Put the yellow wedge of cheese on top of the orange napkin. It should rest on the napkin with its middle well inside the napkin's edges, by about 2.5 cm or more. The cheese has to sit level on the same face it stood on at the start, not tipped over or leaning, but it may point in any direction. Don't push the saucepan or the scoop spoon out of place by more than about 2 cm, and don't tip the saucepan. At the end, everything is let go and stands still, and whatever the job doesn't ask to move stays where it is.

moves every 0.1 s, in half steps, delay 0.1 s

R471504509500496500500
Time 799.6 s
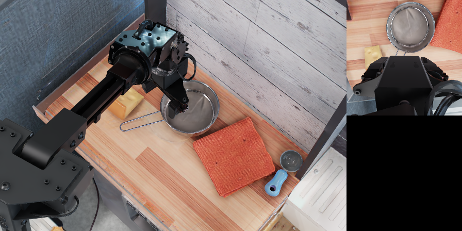C566 R496691344499600497435501576051

R445508518502492500500
R428510526503488497500
R449508517502490500500
R460514514502490500500
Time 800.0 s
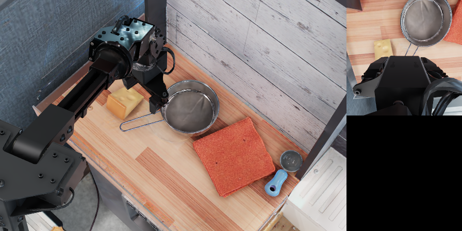C566 R486693347498600496431502572051

R464524513501494498500
R460524512502494500500
R463524509500492500500
R473520507
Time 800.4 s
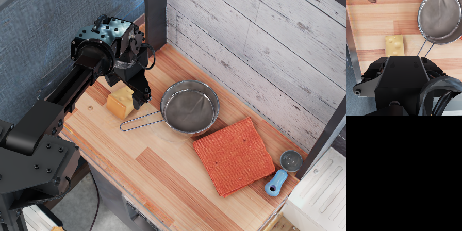C566 R480696350499600497429501570051

R479516505500496500500
R484510504
R492512500501494498500
R496514499503490497500
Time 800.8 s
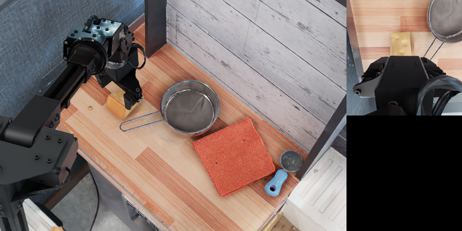C566 R478698351499600497427501569051

R498516499502486500500
R498512499502488500500
R498512499501492498500
R497512497501492498500
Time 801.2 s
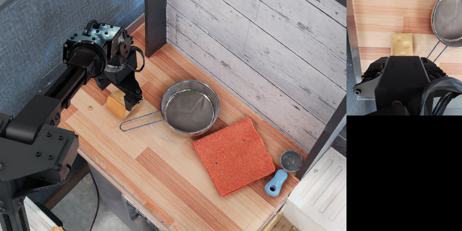C566 R478701351499600498424501565051

R498508499
R498504499
hold
hold
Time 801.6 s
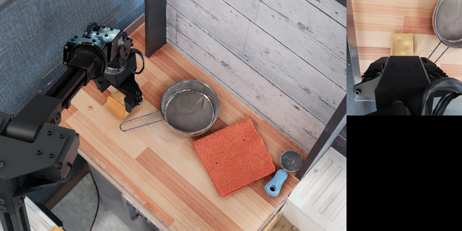C566 R477702351499600498423501564051

hold
R498512500
R499522504
R502528501
R505526497
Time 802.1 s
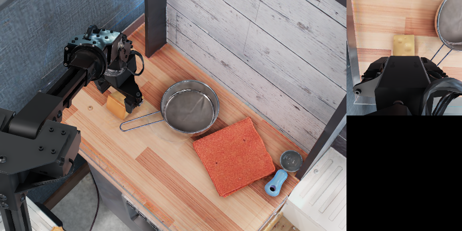C566 R477705352500600499422500563051

R505520497
R506516499
R508512498500502500500
R505512497
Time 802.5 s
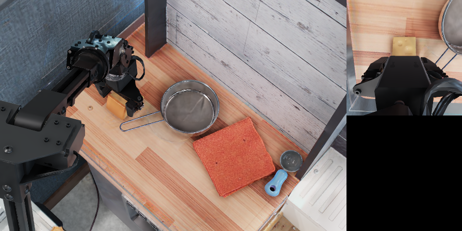C566 R477709351499600499422500562051

R505514497
R505516497
R505512497
R505504497500502500477
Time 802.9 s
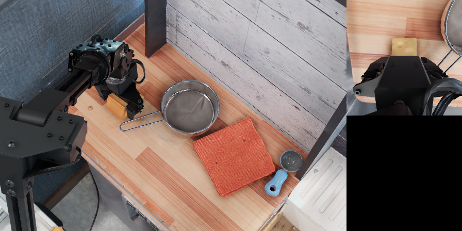C566 R477711351499600498422500562051

R505500497500502500477
R506500499502502500488
R506500499502502500491
R506500499500500500491
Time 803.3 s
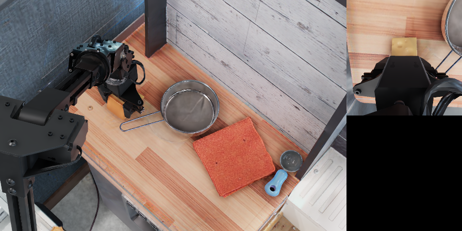C566 R477711351499600499422500562037

R504500499500500500491
R504500499
R503500497
hold
hold
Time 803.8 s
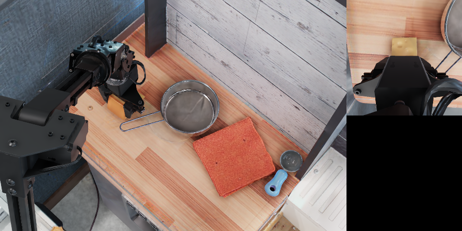C566 R478711351499600499422500562037

hold
hold
R503466505502500500490
R509430510506500499490
R526434489502500500490
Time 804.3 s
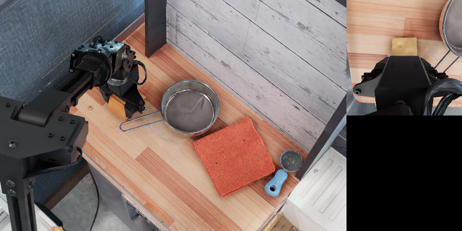C566 R478708350499600498422501562037

R544448471500502500490
R536470472
R545484472
R553496466
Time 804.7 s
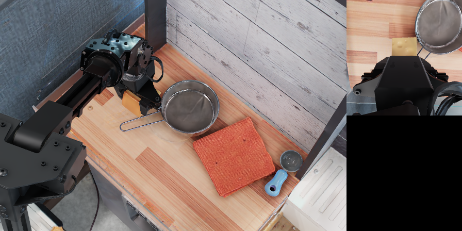C566 R486700347501600500421500561037

R565496461500504502490
R541496475502506501490
R541496475500506502490
R553494473
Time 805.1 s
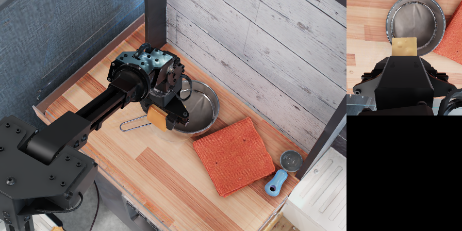C566 R496701341500600500421500561037

R567494469
R544496479500506502490
R544494477
R552498471
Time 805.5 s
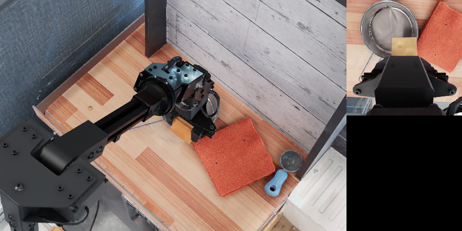C566 R506700335500600501421500561037

R565498461
R543498473500506502490
R538506478
R543510481
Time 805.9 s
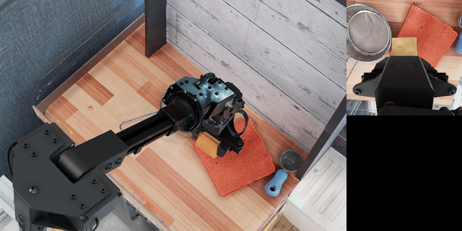C566 R516700330500600501421500561037

R544514477500504500490
R526506487
R507512494
R500520498500500502490
